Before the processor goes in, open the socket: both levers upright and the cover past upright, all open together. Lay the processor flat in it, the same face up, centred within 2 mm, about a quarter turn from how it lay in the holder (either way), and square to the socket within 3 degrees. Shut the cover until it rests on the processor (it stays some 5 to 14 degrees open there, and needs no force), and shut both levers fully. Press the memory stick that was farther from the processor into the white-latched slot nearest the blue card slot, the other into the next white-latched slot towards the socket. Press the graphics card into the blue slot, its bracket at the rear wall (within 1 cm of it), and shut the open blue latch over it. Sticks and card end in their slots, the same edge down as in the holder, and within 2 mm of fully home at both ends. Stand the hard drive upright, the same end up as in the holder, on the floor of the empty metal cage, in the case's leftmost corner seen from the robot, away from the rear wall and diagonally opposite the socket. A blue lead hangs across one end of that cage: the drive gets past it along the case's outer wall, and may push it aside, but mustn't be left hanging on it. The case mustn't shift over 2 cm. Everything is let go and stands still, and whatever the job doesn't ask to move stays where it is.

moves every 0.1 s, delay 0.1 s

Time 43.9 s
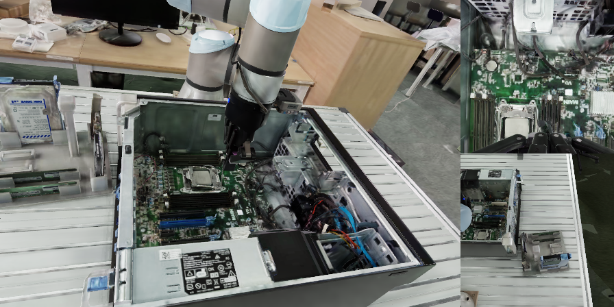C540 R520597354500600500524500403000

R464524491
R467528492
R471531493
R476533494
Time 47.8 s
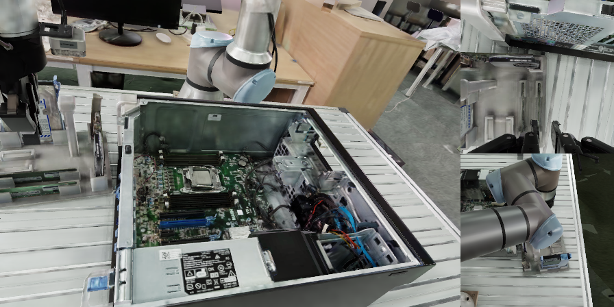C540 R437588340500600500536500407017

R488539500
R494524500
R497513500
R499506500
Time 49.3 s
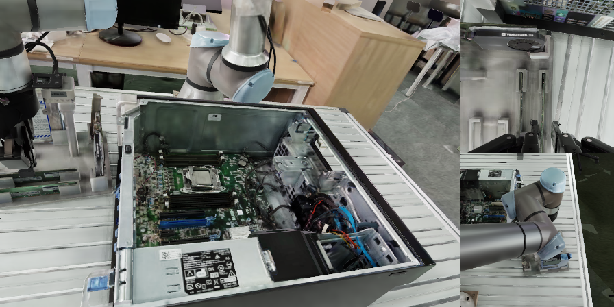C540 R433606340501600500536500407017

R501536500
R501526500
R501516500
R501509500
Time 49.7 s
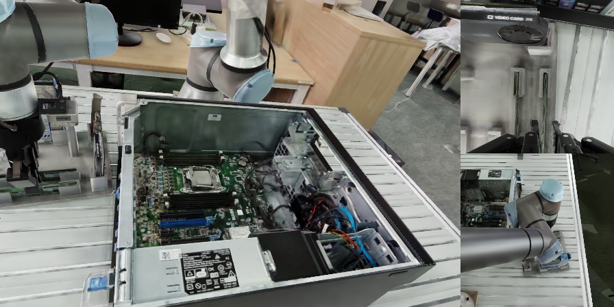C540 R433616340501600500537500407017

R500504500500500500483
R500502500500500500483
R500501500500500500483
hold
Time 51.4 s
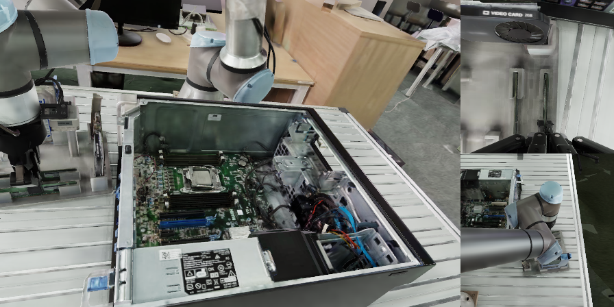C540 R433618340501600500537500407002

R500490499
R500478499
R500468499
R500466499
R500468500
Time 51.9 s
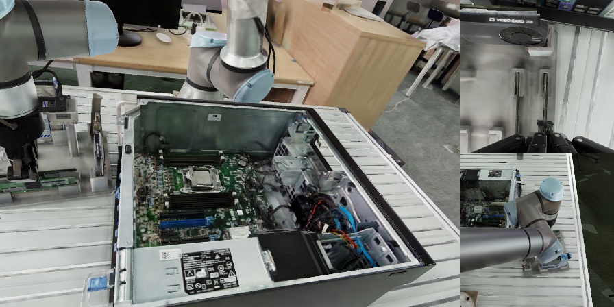C540 R433614340501600500537500407002

R500477500
R500485500
R500492500
R500496500
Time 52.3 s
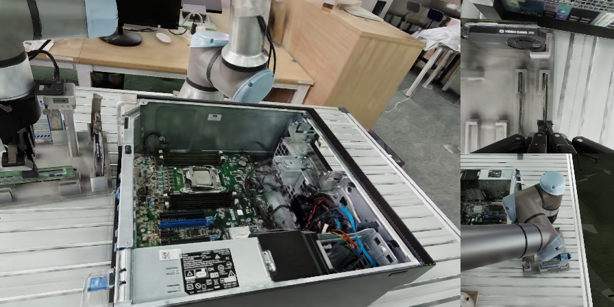C540 R433607340501600500537500407002

hold
hold
hold
hold
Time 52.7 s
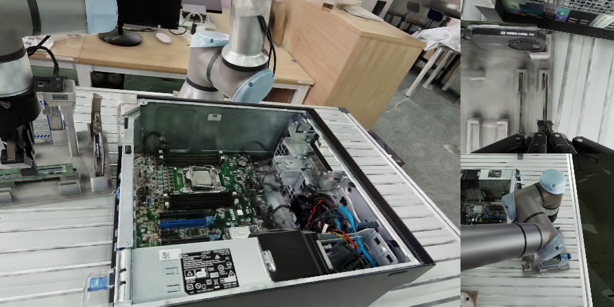C540 R433606340500600500537500407002

hold
hold
hold
hold
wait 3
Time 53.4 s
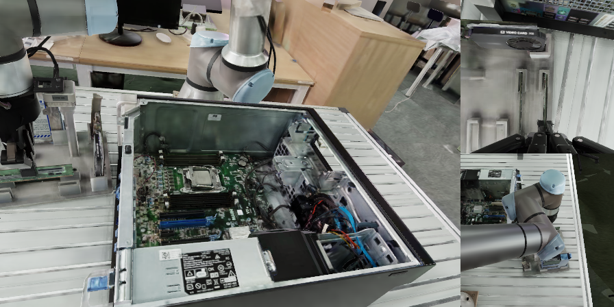C540 R433606340500600500537500407002

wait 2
R501490500
R501481500
R504456500
R505433499
R514414500
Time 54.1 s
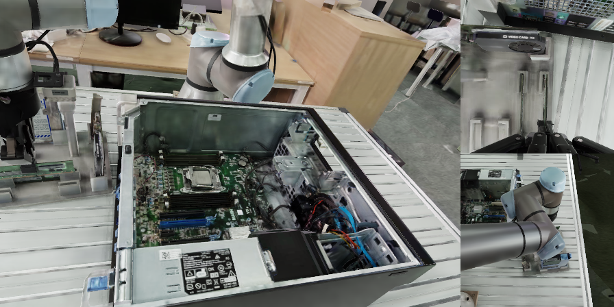C540 R433602340501600500537500407002

R522402500500501501498
R538399502500502501498
R551401503500503501498
R569413504499504501498
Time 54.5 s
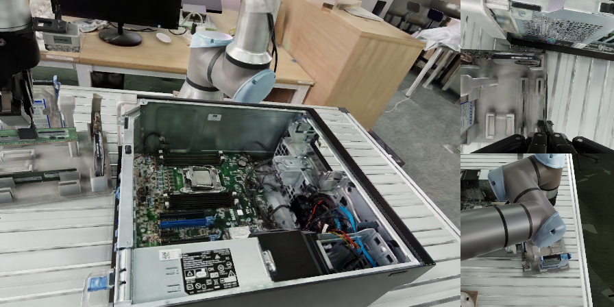C540 R438581340501600501536500407002

R583425505499504500498
R595444506499505500498
R604459507500505500498
R608478507500505500498
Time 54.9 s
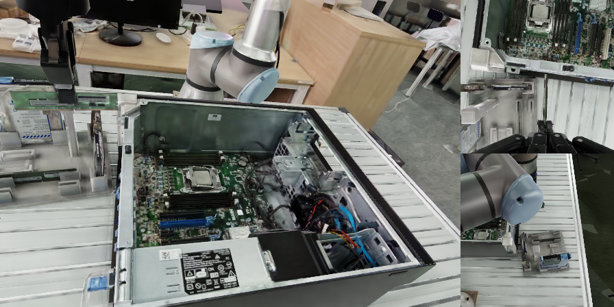C540 R457563341500600500533500406002

R611493508500505500498
R606512508500505500498
R602526507500505500498
R590543506500505500498
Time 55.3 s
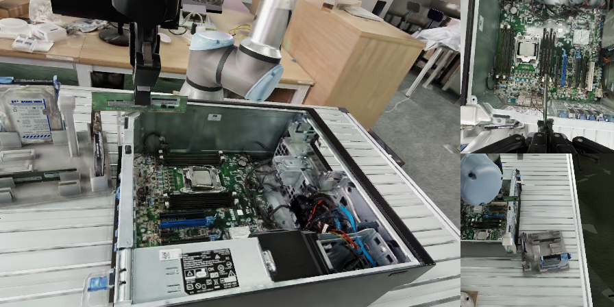C540 R483560342500600500529500404002

R579556505500504500498
R564567505500503500498
R552575504500503500498
R539581504
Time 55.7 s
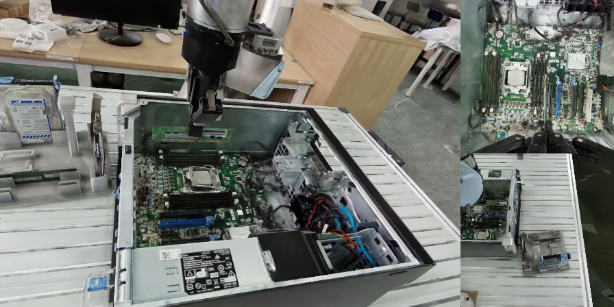C540 R501570343500600500526500403002

R529583503
R520583502
R513581502
R508567501
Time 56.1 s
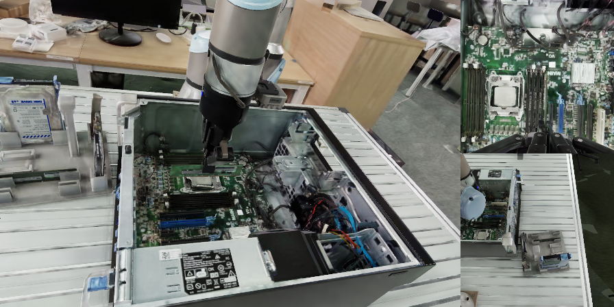C540 R510592344500600501524501403002

R505554501
R503535501
R501521501
R501511500
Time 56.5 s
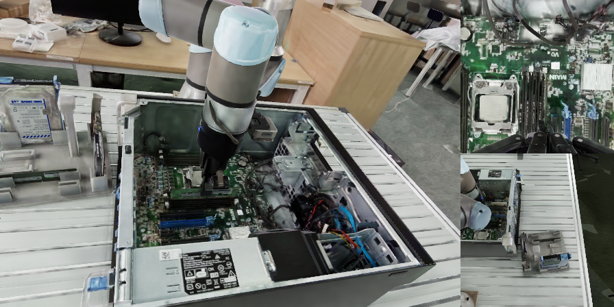C540 R511606344500600501524501403002

R500505500
R500502500
hold
hold
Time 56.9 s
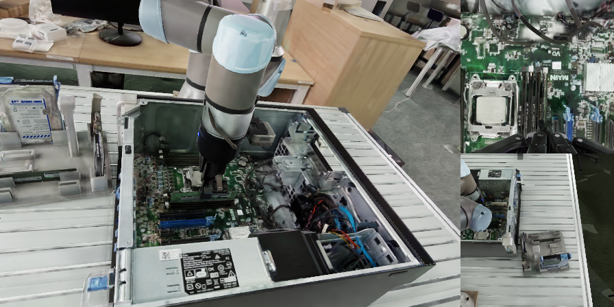C540 R511608344500600501524500403002

hold
R500501499
R500502499
R500503499
R500504500
R500504500
R500504500
R500504500
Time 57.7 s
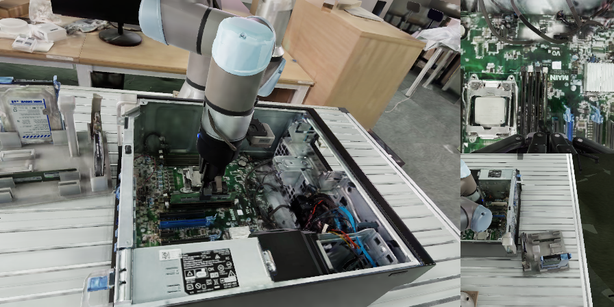C540 R511609344500600500524500403002

R500504500
R500505500
R500505500
R500505500
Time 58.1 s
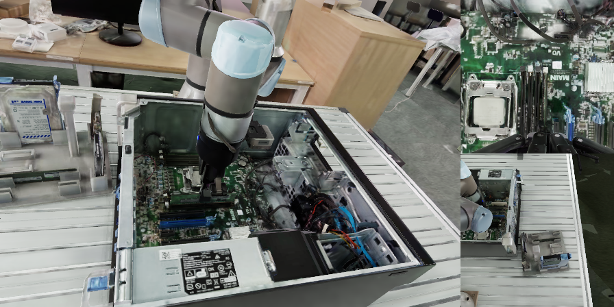C540 R511610344500600500524500403002

R500505500
R500505500
R500505500
R500505500
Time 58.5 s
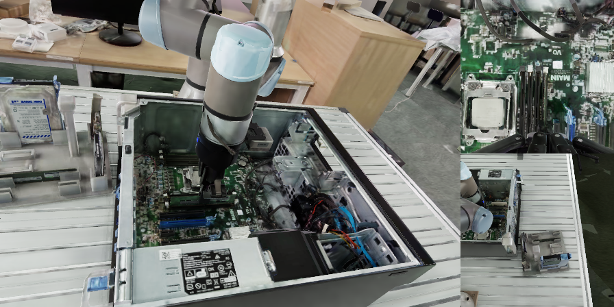C540 R511611344500600500524500403002

R500504500
R500504500
R500503500
R500502500
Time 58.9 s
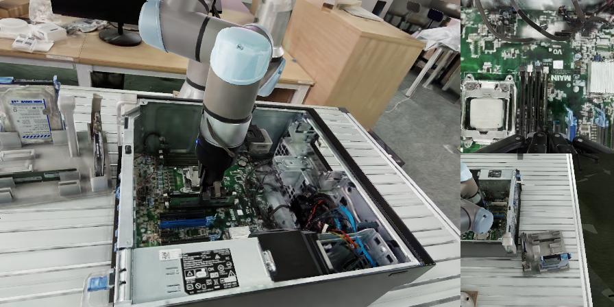C540 R512612344500600500524500403002

hold
hold
hold
R500501500500500500514
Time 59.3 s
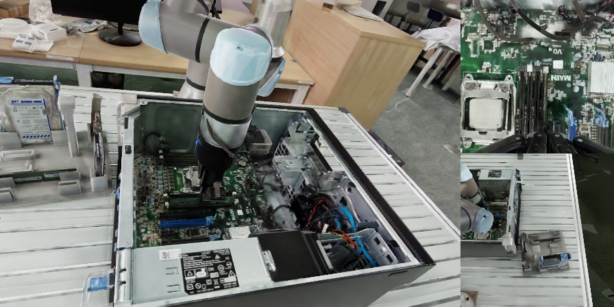C540 R511612344500600500524500403002

R500501500500500500510
R500501500500500500510
R500501500500500500510
hold
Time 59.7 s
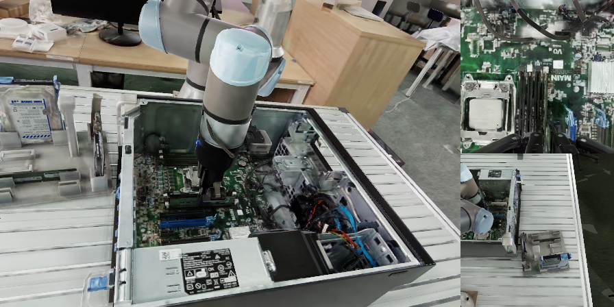C540 R511612344500600500524500403011

hold
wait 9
R500492500
R500484500
R498462500
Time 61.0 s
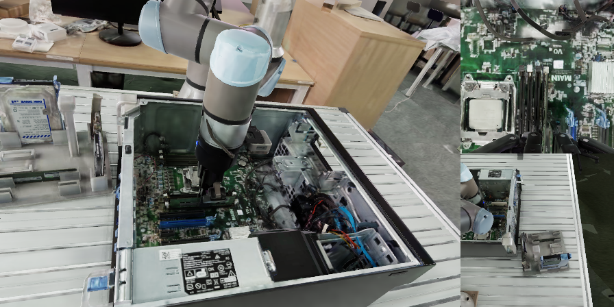C540 R512612344500600501524500403012

R497442499
R488423500
R480410501
R464408502499498500505
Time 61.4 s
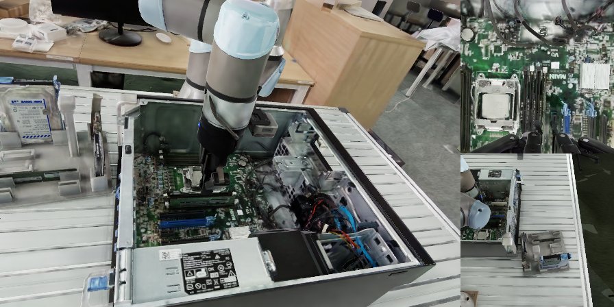C540 R511603344500600501524501403012

R450409503499497500505
R433421504499496500505
R420432505500496500505
R409449506500496500500
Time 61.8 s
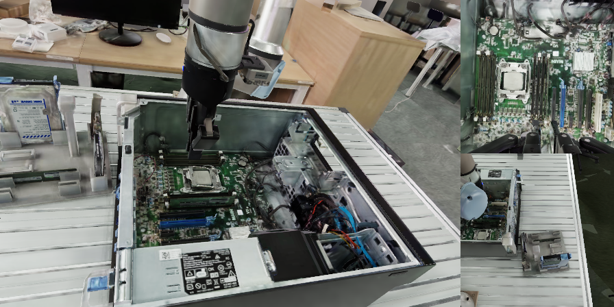C540 R502582344500600500525500403014

R401462506500495501500
R396476507500495501500
R393486507500495501500
R394499507500495500500
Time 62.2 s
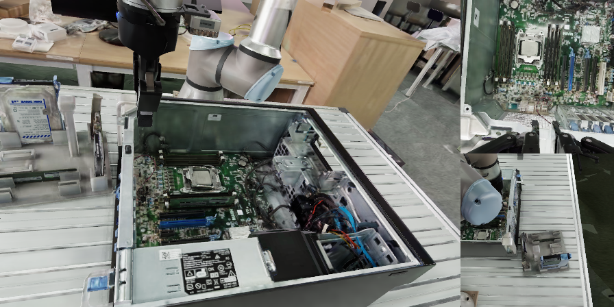C540 R477570346500600500529500404017

R396508507500495500500
R402522506500495500500
R408532505500495500500
R420546504500496500500
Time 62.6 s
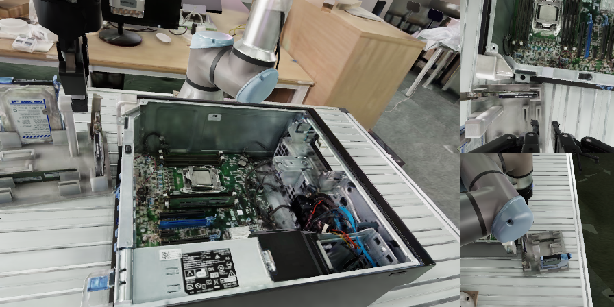C540 R455570347500600500533500406017

R431556504500497500500
R447565503
R461572503500498500500
R475565502
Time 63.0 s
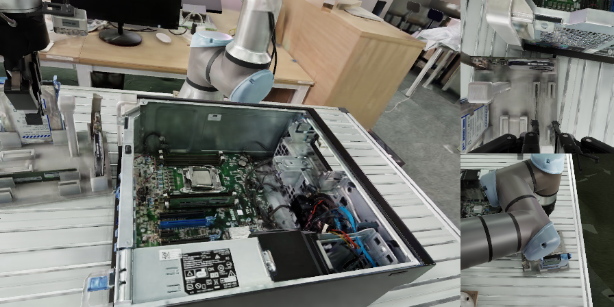C540 R435583348500600500536500407017

R485556502
R492539501
R496524501
R498513501
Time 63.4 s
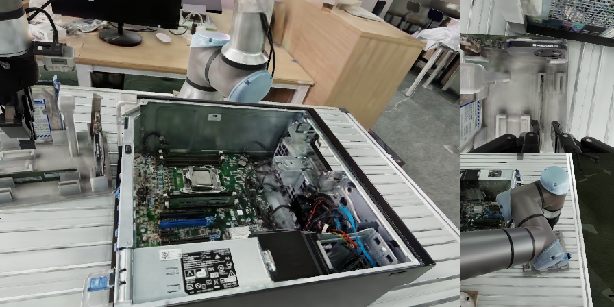C540 R430597348500600500537500407017

R499507501
R499503500
hold
hold
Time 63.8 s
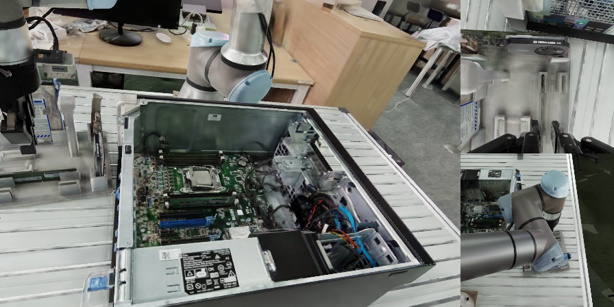C540 R430599348500600500537500407017

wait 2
R499509500
R499517500
R499534500
R500548500
R500550500
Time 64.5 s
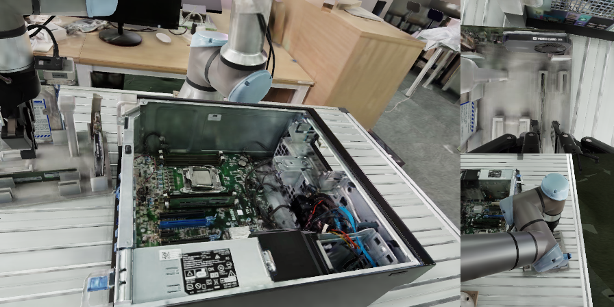C540 R430602348500600500537500407017

R500548501
R501537501
R501526501
R501516501
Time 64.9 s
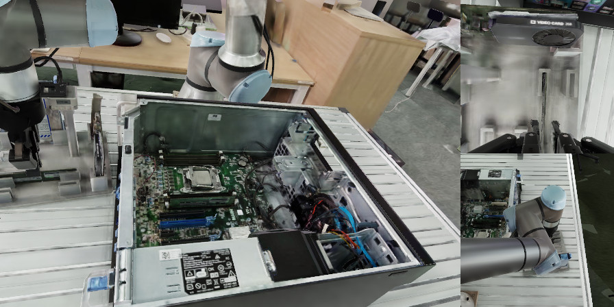C540 R430614348500600500537500407017

R500509501
R500505501500501500483
R500503501500501500483
R500502500500501500483
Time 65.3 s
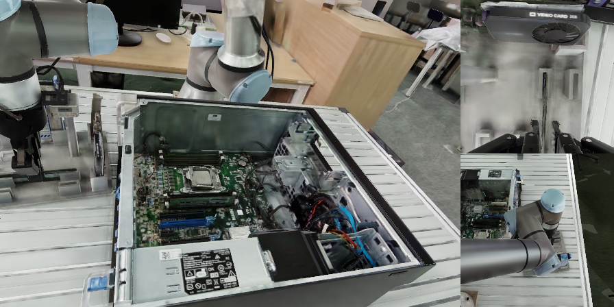C540 R430617348500600500537500407017

hold
R501501500500500500491
hold
hold
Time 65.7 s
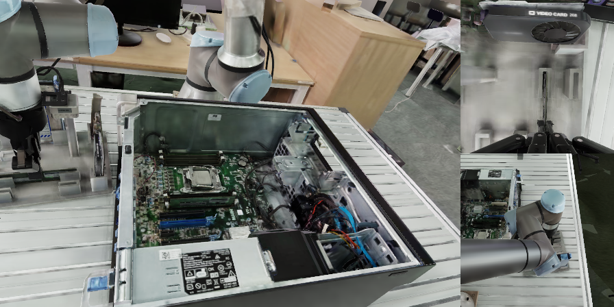C540 R430617348500600500537500407001

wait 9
R501495501
R501491501
R501479501
R500467500
R500464500
R500466499
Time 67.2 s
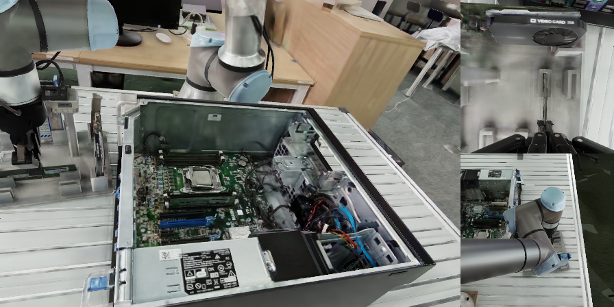C540 R430615349500600500537500407001

R500475500
R500483499
R500490499
R500494499
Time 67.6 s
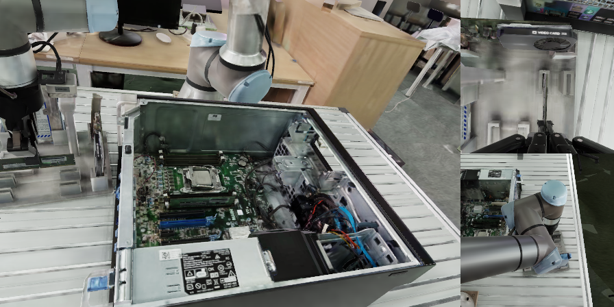C540 R430608349500600500537500407002

R500496499
R500497500
R499498500
hold
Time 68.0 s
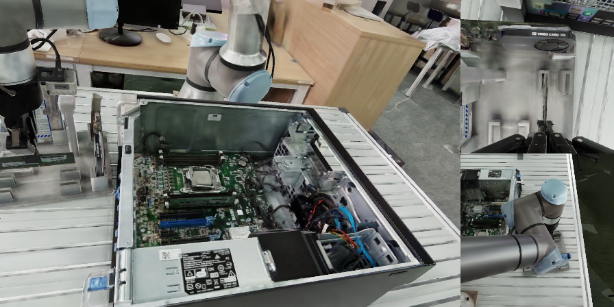C540 R430607348500600500537500407002

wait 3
R500491500
R500482500
R504457500
R507435500
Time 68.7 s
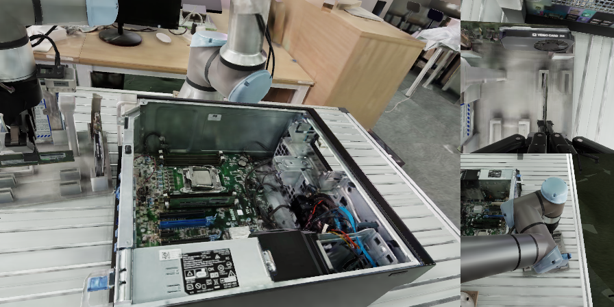C540 R430604348500600500537500407002

R516416500500501500498
R525403500
R541401501500502500498
R554403501500503500498
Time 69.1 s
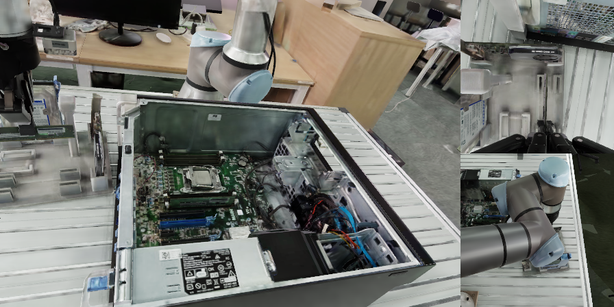C540 R432590348500600500536500407002

R572415501500504500498
R586427502500504500498
R598446502500505500498
R606462502500505500498
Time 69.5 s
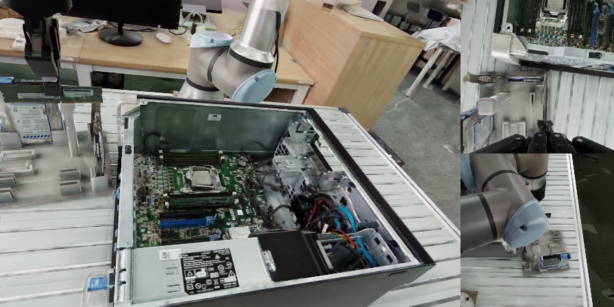C540 R445567348500600500534500406002

R610480502500505500498
R612495503500505500498
R609513503500505500498
R604527503500505500498
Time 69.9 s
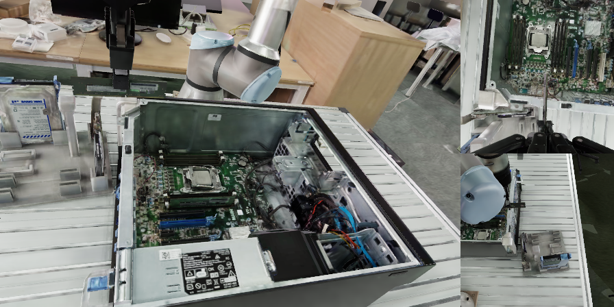C540 R474559348500600500530500404002

R593544503500504500498
R582557503500504500498
R567569502500503500498
R555577502
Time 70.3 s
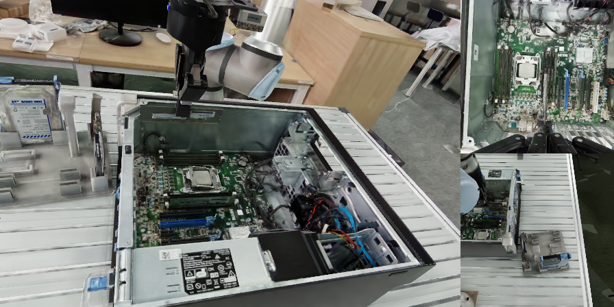C540 R496567348500600500526500403002

R541583502
R531586502
R521585502
R514584502500501500498
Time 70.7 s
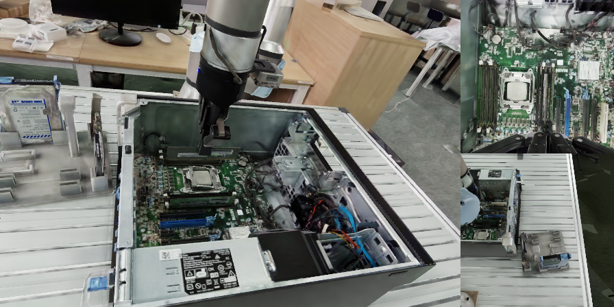C540 R507586348500600500525500403002

R509570502
R506556502
R504538502
R502523502
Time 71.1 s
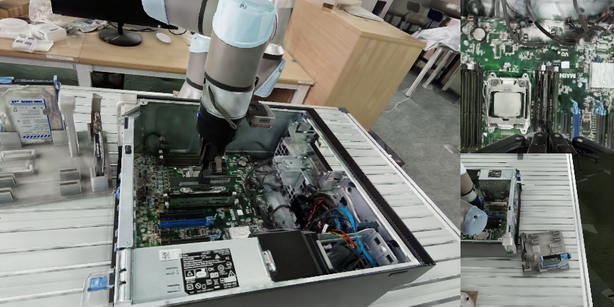C540 R510602348500600500524500403002

R502513502
R501507502
R501504501
R501503501
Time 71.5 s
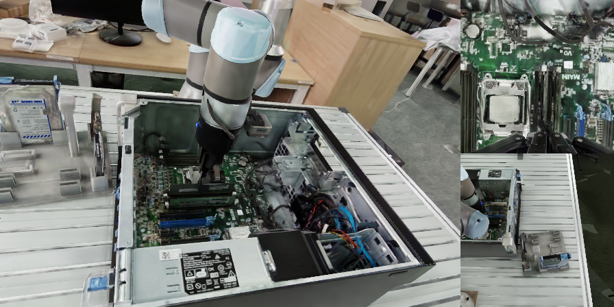C540 R510607348500600500524500403002

R501502501
R501502501
R501502501
R501502501
R501502501
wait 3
